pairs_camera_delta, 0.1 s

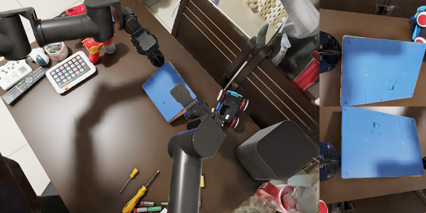R 129 -2 920, 1 -20 98, 76 -63 -14, 0. L 0 -178 976, 44 47 76, -78 62 6, 0. Camera 964, 0 -33 -94

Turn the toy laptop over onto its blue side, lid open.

R: position x=-12 y=-12 z=-3 rotation rx=+0.9 ry=-1.1 rz=-1.2 | L: position x=+5 y=+11 z=-6 rotation rx=-0.8 ry=+0.9 rz=+1.0
